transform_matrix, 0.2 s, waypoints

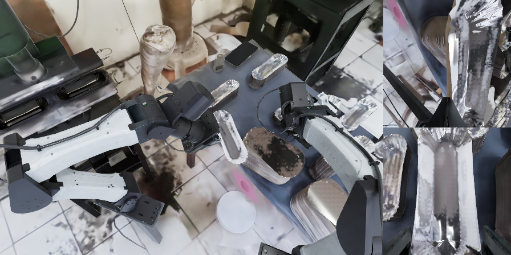R 377 -185 143, 55 -38 -75, -58 -82 -1, 63. L 202 54 218, 41 -52 -75, 46 -59 66, 0. Camera -120 1 790, 49 19 -85, 36 -93 0
right matrix: 0.608 -0.577 0.545 0.377 -0.439 -0.817 -0.375 -0.185 0.662 -0.011 -0.750 0.143; gripper: 0.063
left matrix: 0.790 0.460 0.407 0.202 0.614 -0.595 -0.519 0.054 0.003 0.660 -0.752 0.218; gripper: 0.000

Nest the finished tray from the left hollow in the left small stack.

right matrix: 0.580 -0.604 0.547 0.380 -0.429 -0.797 -0.425 -0.193 0.692 0.012 -0.721 0.147; gripper: 0.050
left matrix: 0.790 0.476 0.387 0.198 0.614 -0.606 -0.506 0.058 -0.007 0.637 -0.771 0.209
